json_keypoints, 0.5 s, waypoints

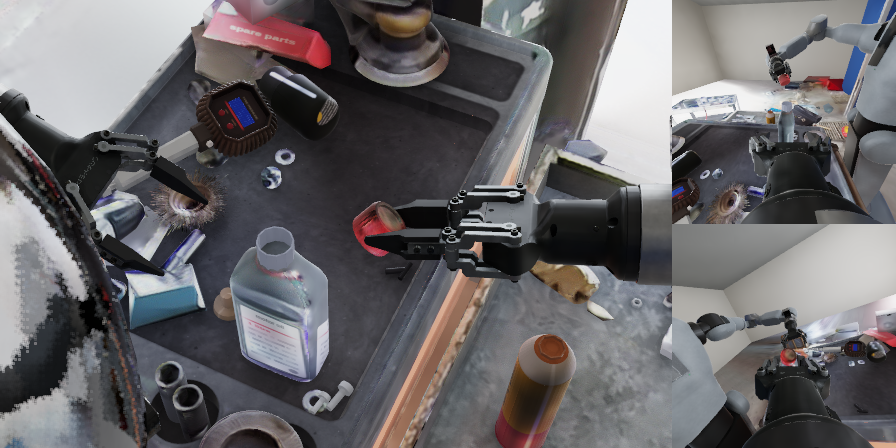R 394 125 232, -48 86 -18, 84 39 -37, 37. L 327 297 149, 28 -86 -42, -95 -31 0, 86. Camera 31 -119 790, 48 39 -79, 63 -78 0
{"right": {"points": [451.0, 21.6, 254.0, 369.7, 113.7, 243.0, 418.0, 136.0, 221.6]}, "left": {"points": [293.2, 400.8, 199.0, 276.8, 280.8, 148.8, 377.2, 313.5, 148.8]}}

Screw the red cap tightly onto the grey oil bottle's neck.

{"right": {"points": [450.1, 28.0, 261.4, 383.8, 124.6, 233.8, 401.0, 132.4, 227.2]}, "left": {"points": [311.8, 366.1, 182.4, 291.3, 246.9, 131.7, 392.8, 276.4, 131.5]}}
